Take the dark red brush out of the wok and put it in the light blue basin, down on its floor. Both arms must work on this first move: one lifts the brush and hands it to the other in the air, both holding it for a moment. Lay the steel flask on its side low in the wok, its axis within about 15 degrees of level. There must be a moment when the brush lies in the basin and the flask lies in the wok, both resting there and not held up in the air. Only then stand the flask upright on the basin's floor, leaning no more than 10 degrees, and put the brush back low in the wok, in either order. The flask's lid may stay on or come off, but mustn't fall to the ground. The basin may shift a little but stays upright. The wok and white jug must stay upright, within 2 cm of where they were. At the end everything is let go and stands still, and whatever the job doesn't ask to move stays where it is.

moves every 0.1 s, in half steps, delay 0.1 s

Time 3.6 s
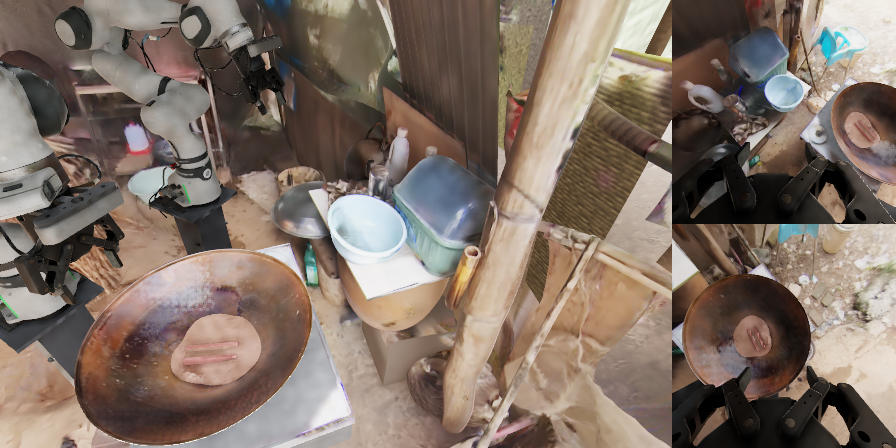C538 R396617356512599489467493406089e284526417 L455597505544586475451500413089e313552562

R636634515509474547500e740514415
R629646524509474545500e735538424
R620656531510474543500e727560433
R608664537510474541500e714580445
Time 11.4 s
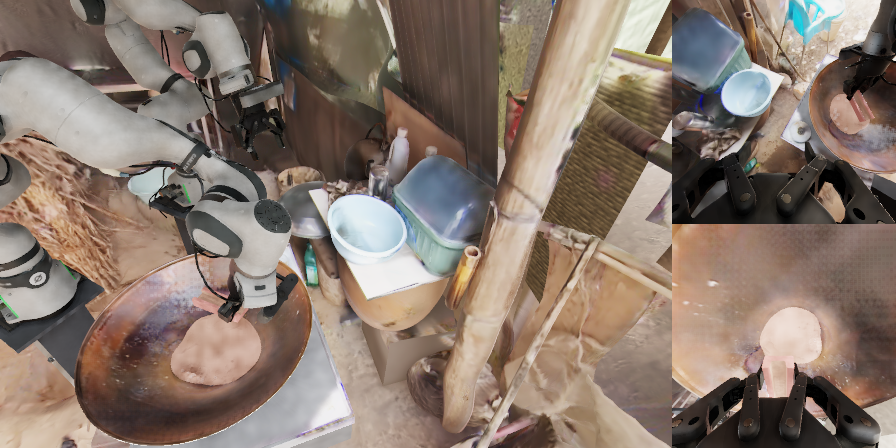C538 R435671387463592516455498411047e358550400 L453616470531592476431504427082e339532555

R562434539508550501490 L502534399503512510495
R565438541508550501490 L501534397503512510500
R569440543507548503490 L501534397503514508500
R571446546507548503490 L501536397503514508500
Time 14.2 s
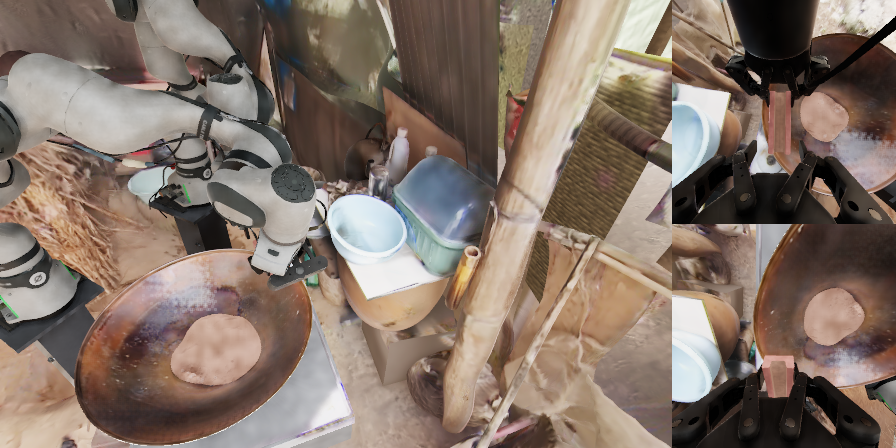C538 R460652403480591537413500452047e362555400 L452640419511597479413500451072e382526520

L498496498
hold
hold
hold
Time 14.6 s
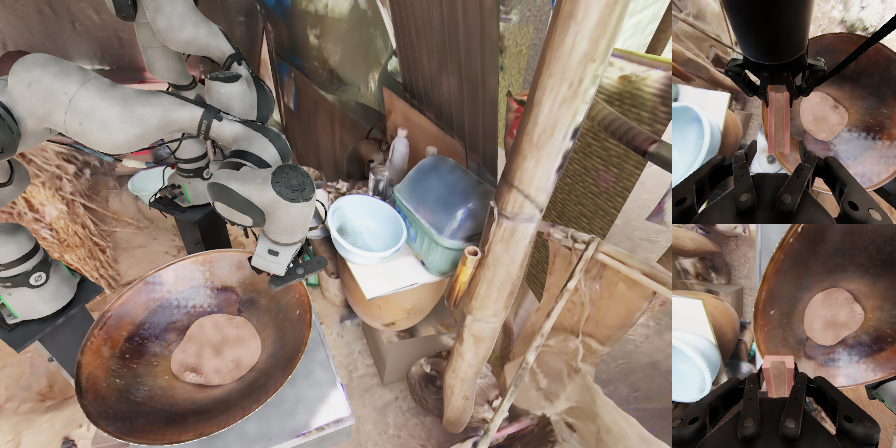C538 R460652403480591537413500452047e362555400 L451639418511598481412500452072e382526520

hold
hold
hold
hold
hold
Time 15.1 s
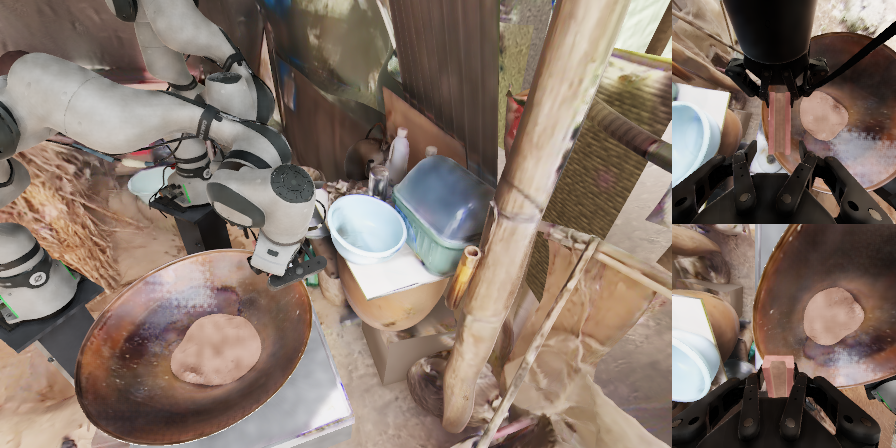C538 R460652403480591537413500451047e361555400 L451640418511598481413500451072e382526520

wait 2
R504502497
R504502497
R504502497 L505520495
R504502499 L509536491
R504502499 L510548486
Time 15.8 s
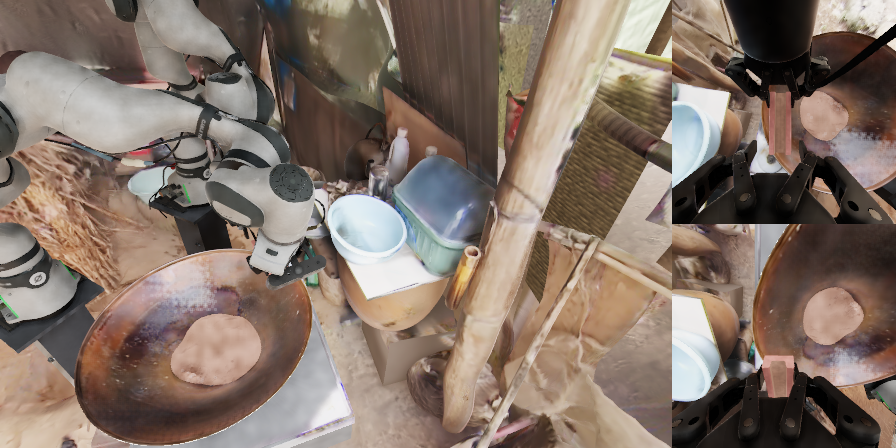C538 R460652403480591537413500451047e361554400 L451640418510598481413500451072e383526519

L512542484
L512538482
L512532482
L510528482
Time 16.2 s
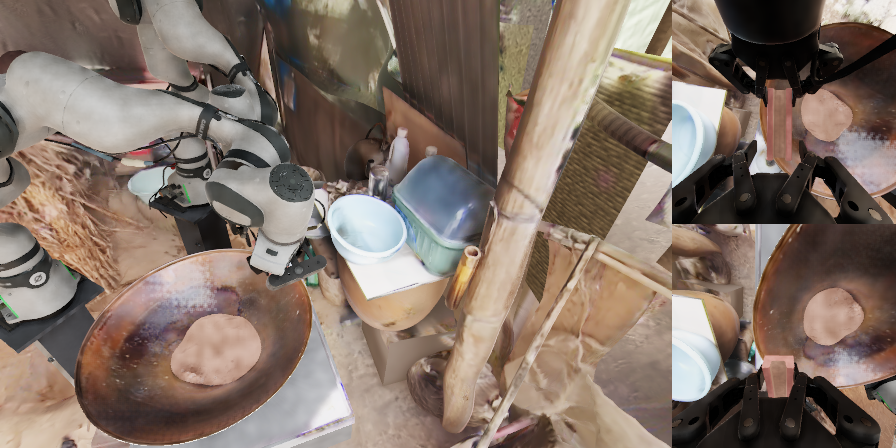C538 R460652403480591537413500451047e361554400 L452646418510598482413500451072e386528517

L510524484
L508522485
L508520485
L508520485
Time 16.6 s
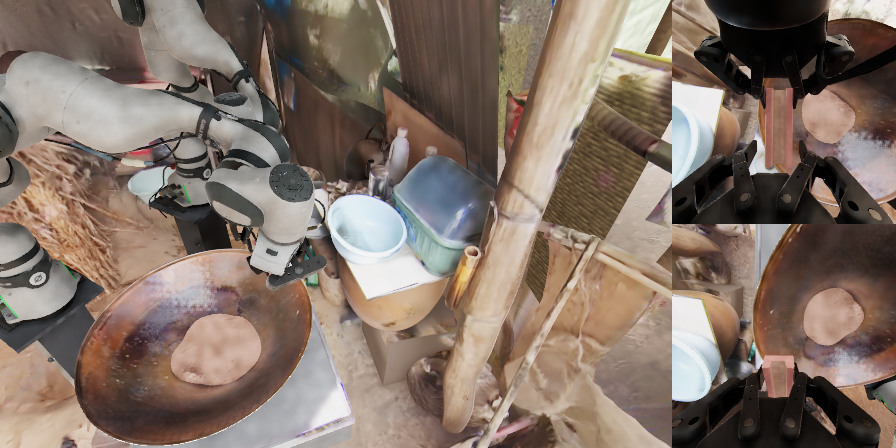C538 R460652403480591537413500451047e361554400 L452650417510598482413500451072e388529515

L508520487
L508514487
L506508489
L506504489
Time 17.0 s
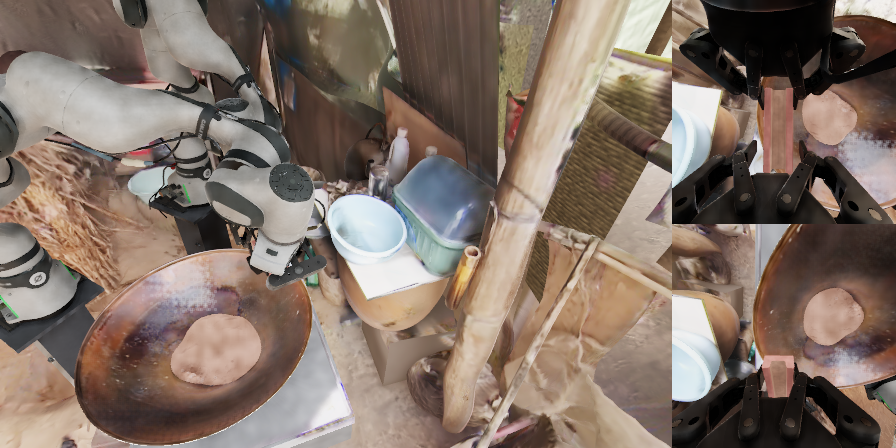C538 R460652403480591537413500451047e361554400 L453652416510598482413500451072e390529514

L507502491
L505500491
L505500491
L503502493
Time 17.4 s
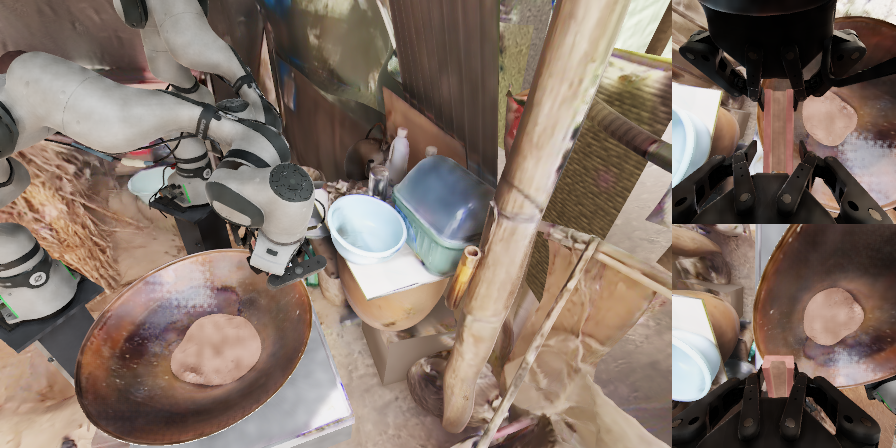C538 R460652403480591537413500451047e361554400 L453652416510598482413500451072e390530513

L501502496
hold
hold
hold
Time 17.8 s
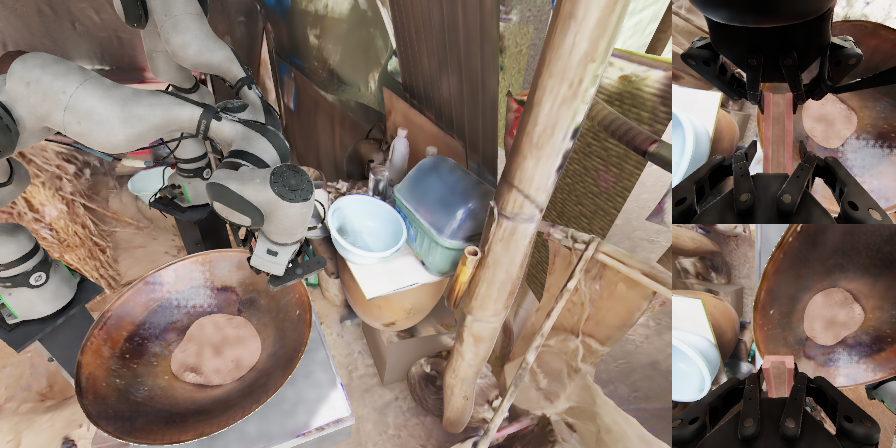C538 R460652403480591537413500451047e361554400 L453653415511598481413500451072e390530513

L500500502500500500460
L500500502500500500460
L500498502500500500460
L498498502500500500460
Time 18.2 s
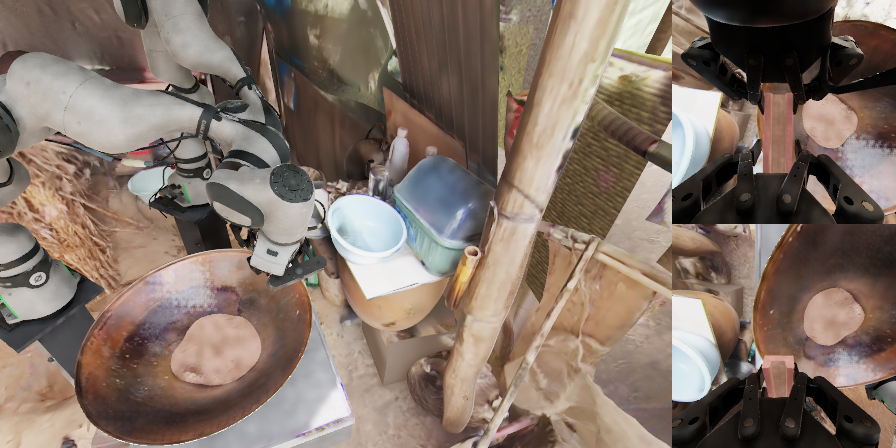C538 R460652403480591537413501451047e361554400 L453653415511598481413500451048e390530513

L498498502500500500460
L498498502500500500460
L500498502500500500460
hold
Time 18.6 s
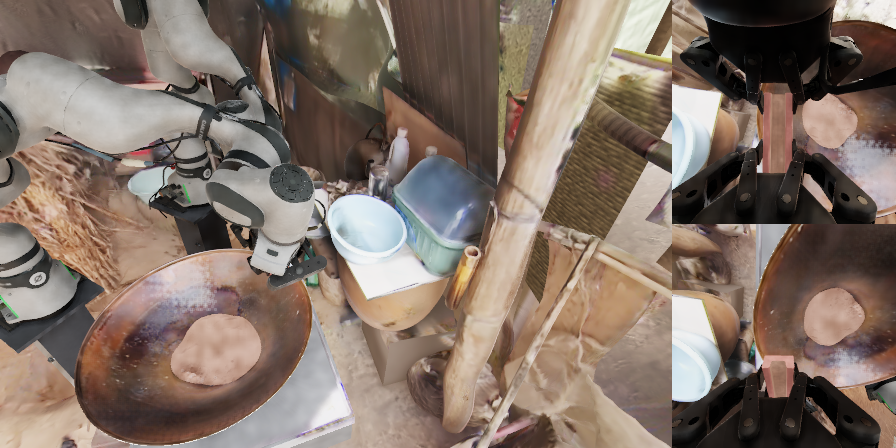C538 R460652403480591537413501451047e361554400 L454653415511597481413500451047e390530513

hold
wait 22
R498500500500500500540
R498500500500500500540
R498500500500500500540
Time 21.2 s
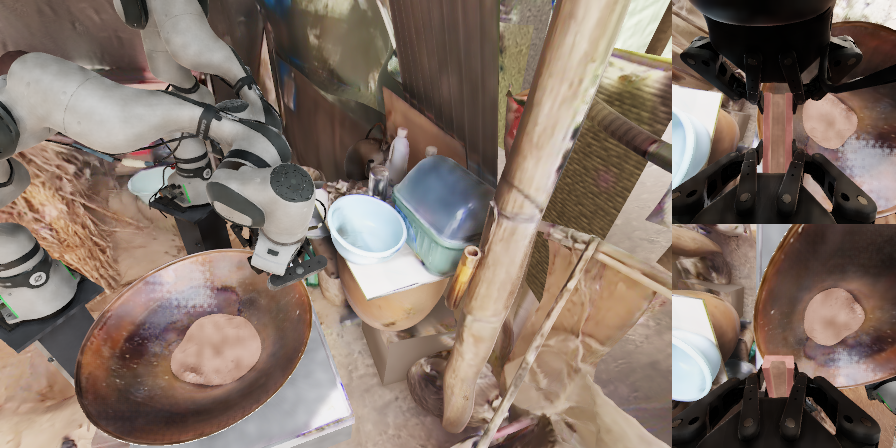C538 R460652403480591537413501451051e361554400 L454653415511597481413500451047e390530513

R500500500500500500535
R505472491500500500526
R511446480500498500517 L500496500
R514432474500498500508
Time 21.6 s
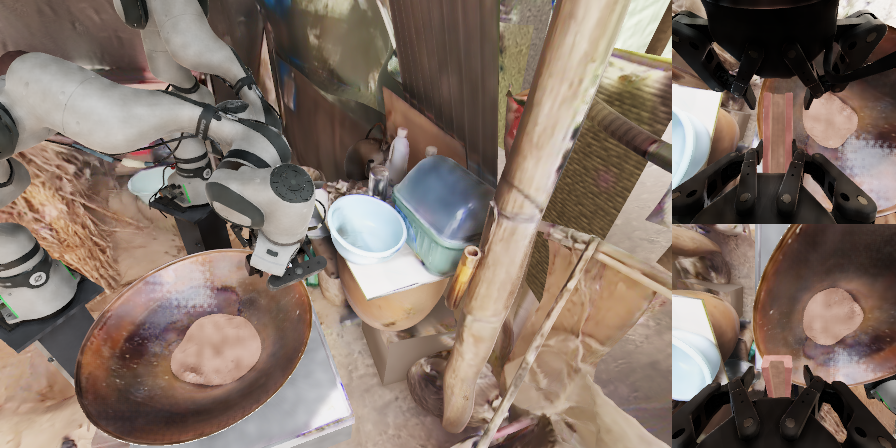C538 R460650402479590537413500451085e361554400 L453653415511598481413500451047e390530513

R502434455497496496500
R486444443495492495500
R463466439493488495500 L520500515500488500490
R444478437493484493500 L543502534500476500490
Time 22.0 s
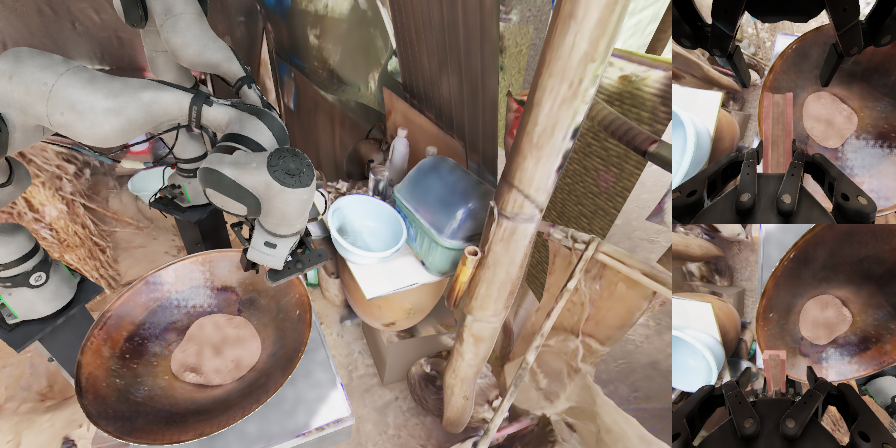C538 R460642395480591536414501450089e360554398 L454652415511598481413500451047e390530514

R433486441493482493500 L562500550500464500490
R423490444493480493500 L573500558500458500490
R422492447493480491500 L578500562500456498490
R422494447492480487500 L575500560502456498490
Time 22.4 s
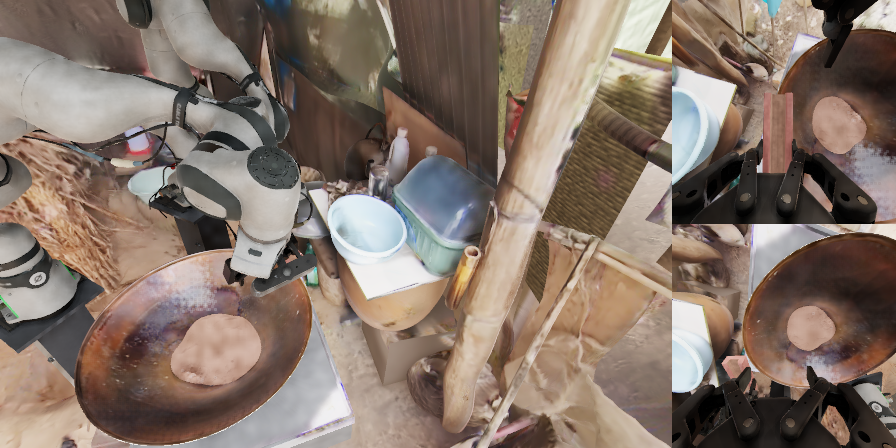C538 R453640385478592531418500443089e356550397 L462652422513598482421499438047e391530515

R422496447494482487500 L573500558502456498490
R418496447494482487500 L573500556502456498490
R418496447494480487500 L575500556502456498490
R418498447492480487500 L577500556502456498490
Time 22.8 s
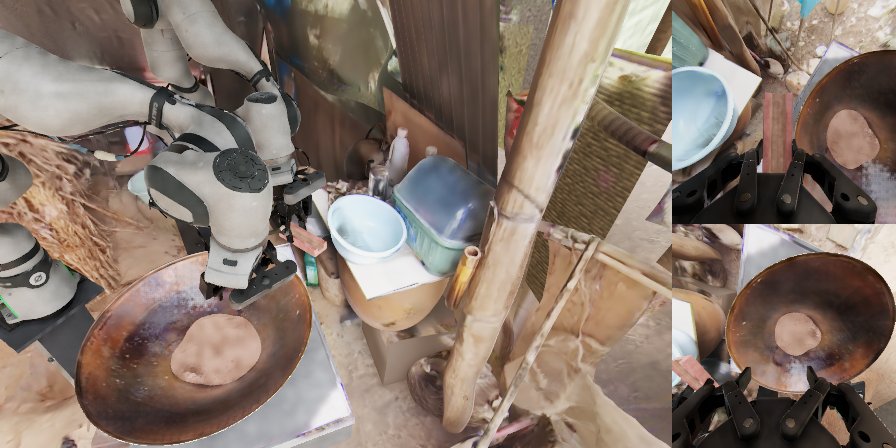C538 R444639375479594527423501436089e350544396 L472653431516598485436499423047e392530516

R420498449492480487500 L580500553502456498490
R420498449492480485500 L582498551502456498490
R420498449492480485500 L584500549502456498490
R420498449492480485500 L586502548504456497490
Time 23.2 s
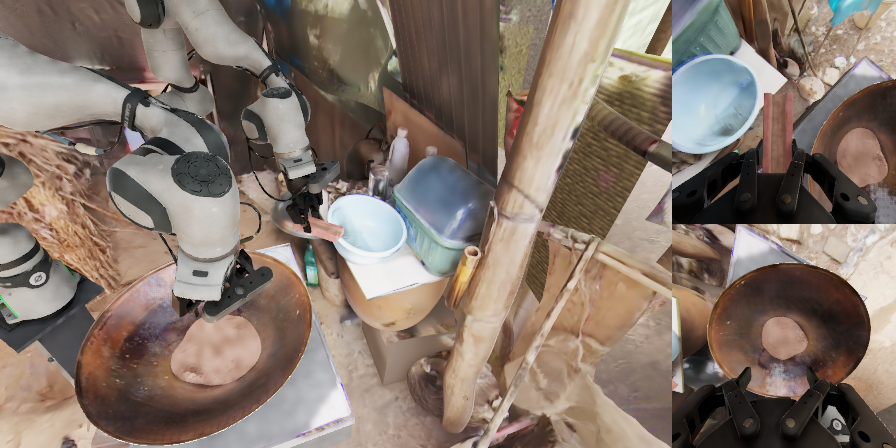C538 R435639366480596522429501430089e343538396 L482652441519598489454498411047e394530518

R420498449492480487500 L589506546504456497490
R420498451492480487500 L591510543504456497490
R422498451494480487500 L595514543504456499490
R422498451494480485500 L595516543504456499490
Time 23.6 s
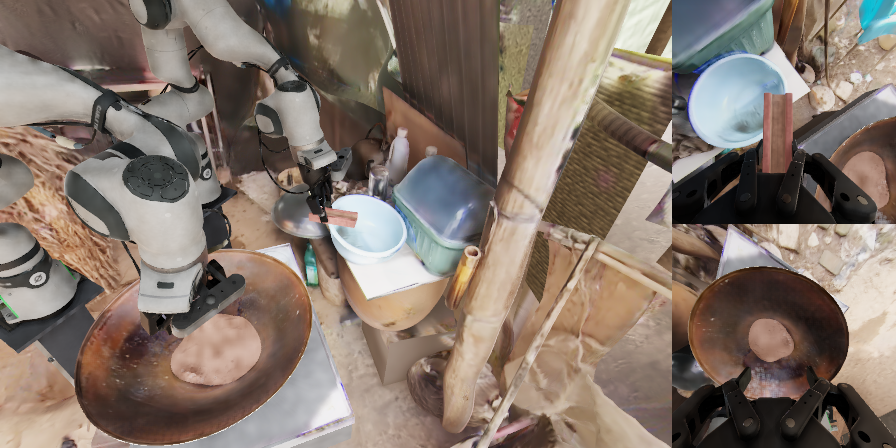C538 R425638356482597517435501424089e336534397 L492651450521598493475499403047e396530519

R422498451492480485500 L597518545504456497490
R422498451492480485500 L597518545504458497490
R422498453492478485500 L595530543504458497490
R424498452492478485500 L593542541504460497490
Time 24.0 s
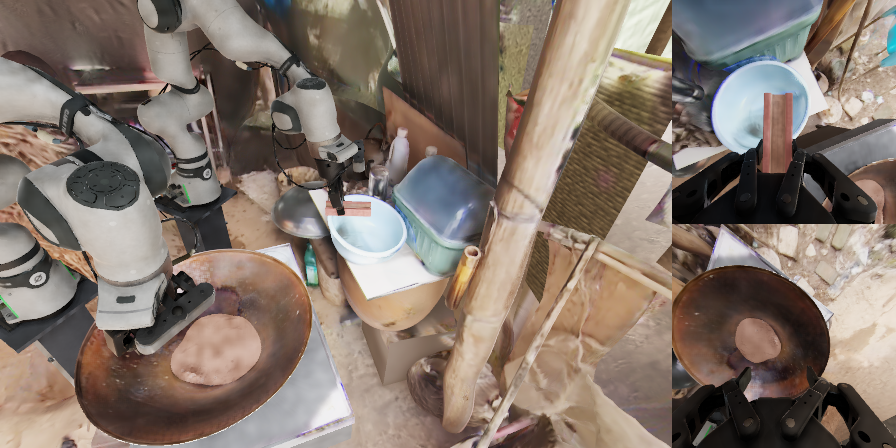C538 R415638347484598512442501419089e329531397 L502651459521598497496498400047e400532518

R424500452492478485500 L581564531504466497490
R424500452492478487500 L572582522506472497490
R424500452492478487500 L558598508506482497490
R426500452492478485500 L548606497503488495490
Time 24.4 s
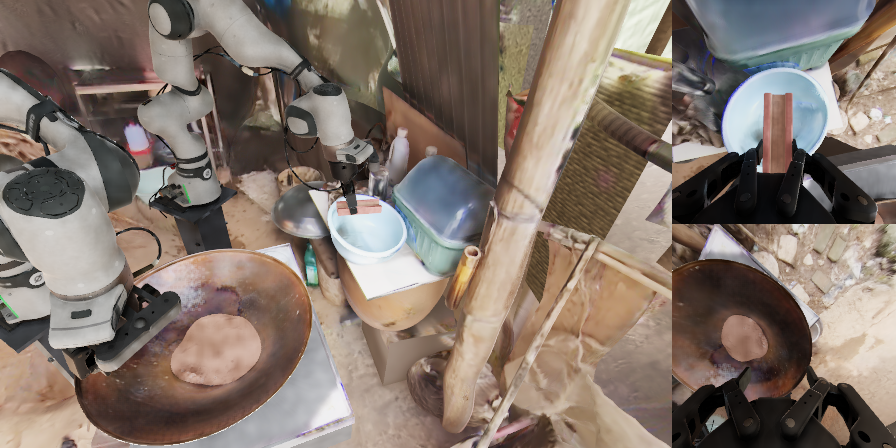C538 R406637338487599508449500414089e323529398 L510657466520598501512499401047e406535516

R445500472494484487500 L541610490503494493490
R464500491497488490500 L537612489503496493490
R483502507497492492500 L535610489503498493490
R494502511497494492500 L535604489503500492490
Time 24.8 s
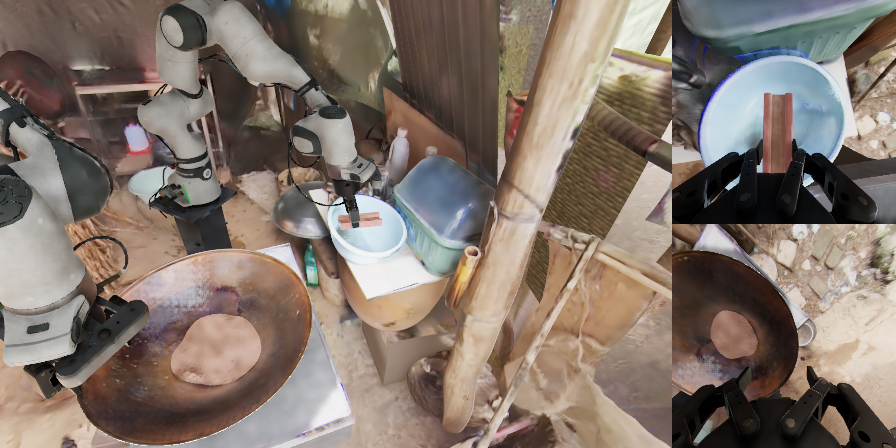C538 R398637331489599505454500411089e318527398 L511673467518598503516500401047e413541511

R495504511497494492500 L535580489501500492490
R496504513497494492500 L533570489501500492490
R494502513499496494500 L533562489501500492490
R494502513 L531556489503500492490
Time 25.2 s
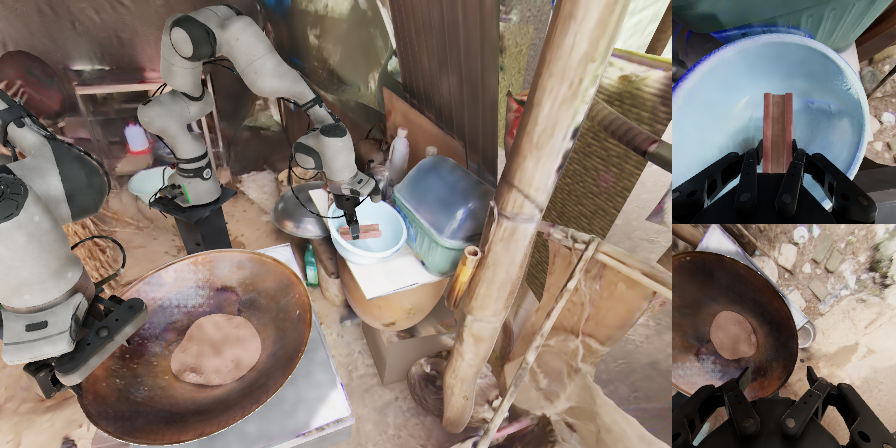C538 R398637331491600504456500410089e317527399 L512682466519598503516500401047e418546508

R495500509 L529554490503500493490
R499500504 L529546490503500493490
L529542490501500494490
R504502497 L529538490501500492490
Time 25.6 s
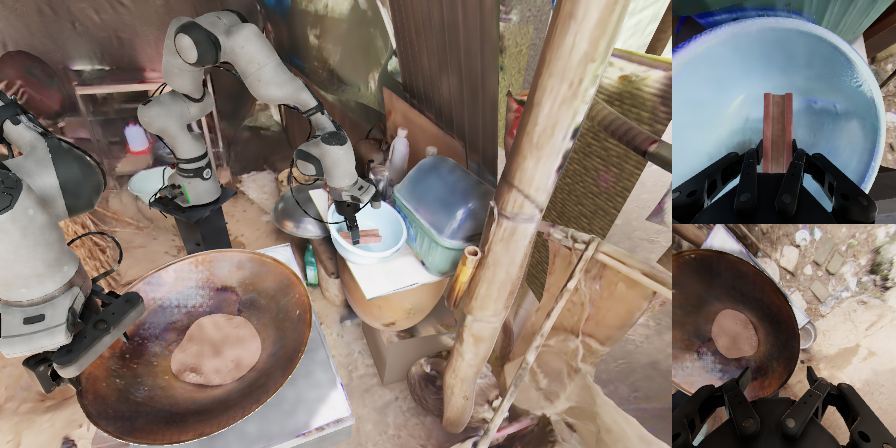C538 R397637333492600504457500410089e314526400 L512687466518598503516500401047e420548507

R503502495 L527538490501500492490
R503502495 L525540492501500492490
R503502495 L525542492503500493490
R503502495 L525536490503500493490
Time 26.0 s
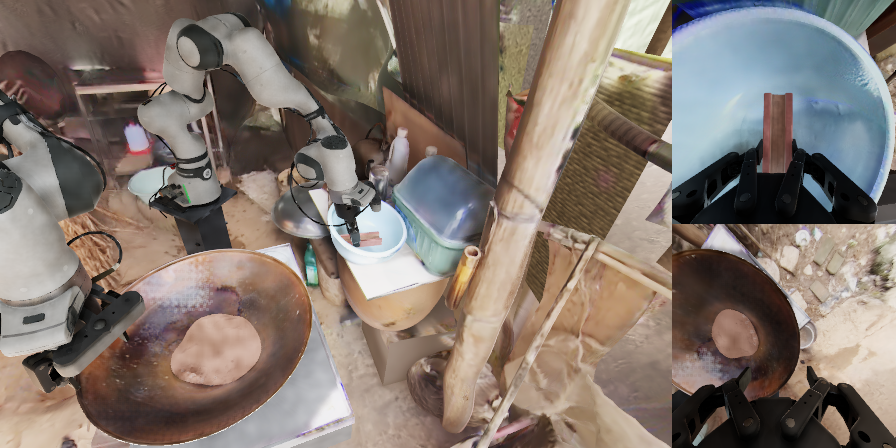C538 R397637333493600504457500410089e314526400 L512690466519598503516500401047e421550506

R504502497 L525530490503500493490
R504502497 L525524490501500492490
R504502497 L525522490501500492490
R504502497 L523520491501500492490
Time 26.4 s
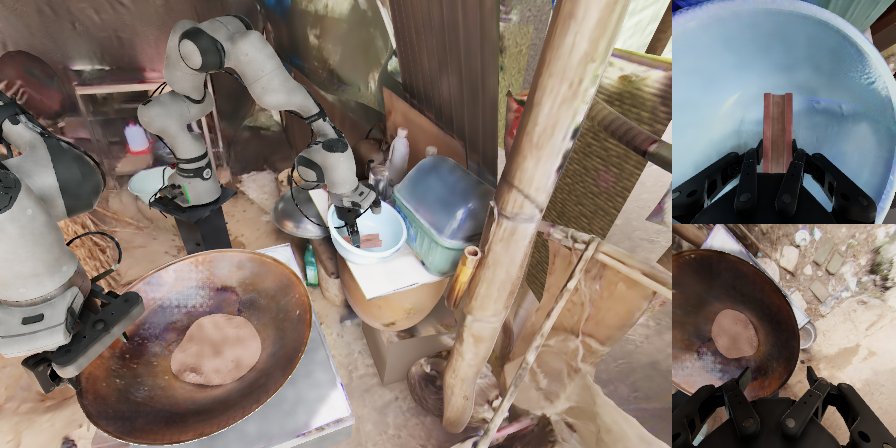C538 R397637333493600504456500410089e314526400 L513691466519598503516500401047e422551506

R504502497 L519520493503500493490
R506500497 L513516492
R506500497 L507508495
R504498499 L504502497
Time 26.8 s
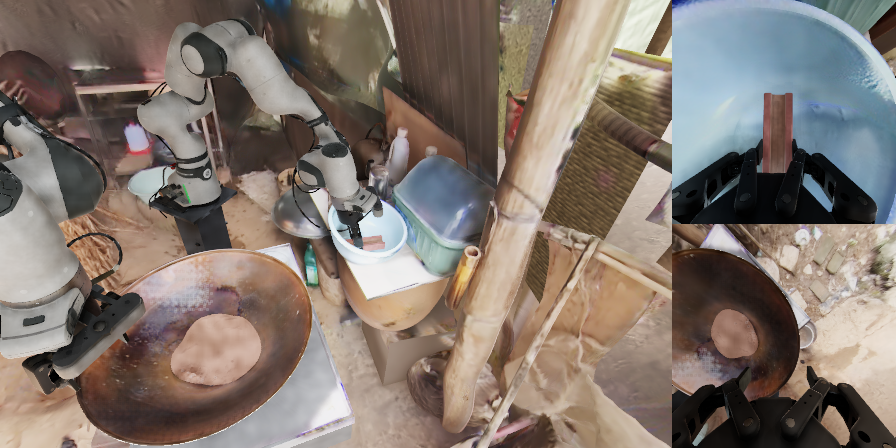C538 R397637333492600504456500410089e315526400 L515693465522598504516500401047e423553504

L500502502
L499502504
L497502505
L497502505
L497502505
L497502505
L497502505
L496502503
L496502503
L496502503
L496502503
L496502503
L496502503
L496502503
L496502503
L496502503
L496502503
L496502503500500502521
